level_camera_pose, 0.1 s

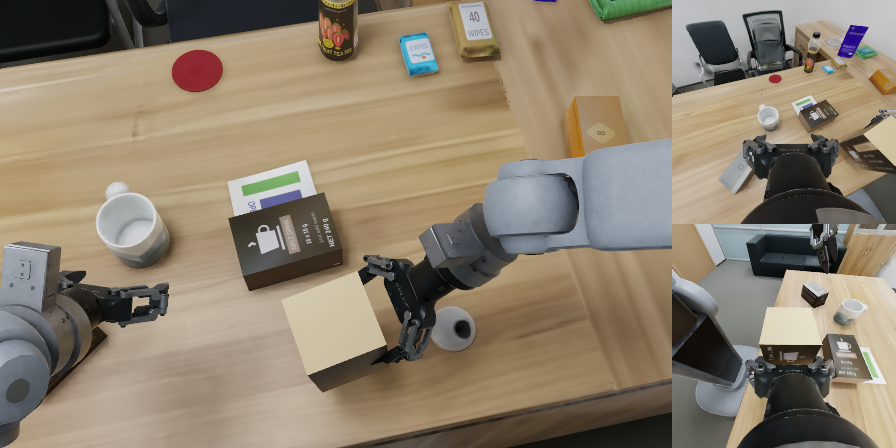R 29 864 239, -60 77 -22, -35 -1 94, 96. L -252 776 278, 9 82 57, 99 0 -15, 102. Camera 1013, 0 91 41, 100 0 0
R507716310440577478465499594096 L437694320509582557599500485102

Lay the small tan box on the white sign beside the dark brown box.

R503708318450583475444491583089 L437694320509582556599500485102
